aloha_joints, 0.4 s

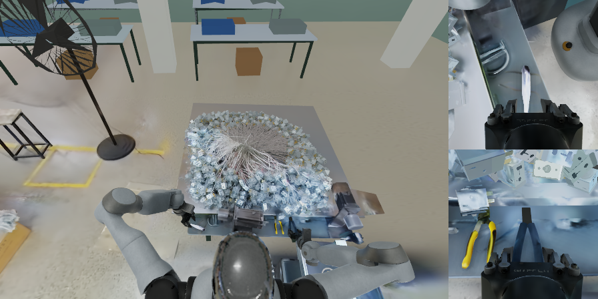R joints -148 -19 53 109 100 17 27, 437 -400 -22, 69 -2 -73, -3 -100 0, 52. L joints 136 47 -58 -95 -39 2 37, 439 223 20, 0 -26 -97, -94 34 -9, 44. Camera -129 46 1280, 69 0 -72, 2 -100 2
[2.378, 0.815, -1.007, -1.662, -0.676, 0.038, 0.640, 0.43, -2.591, -0.332, 0.920, 1.902, 1.749, 0.304, 0.475, 0.51]

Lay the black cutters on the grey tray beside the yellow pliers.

[2.378, 0.815, -1.007, -1.662, -0.676, 0.038, 0.640, 0.44, -2.582, -0.321, 0.918, 1.910, 1.742, 0.296, 0.478, 0.75]
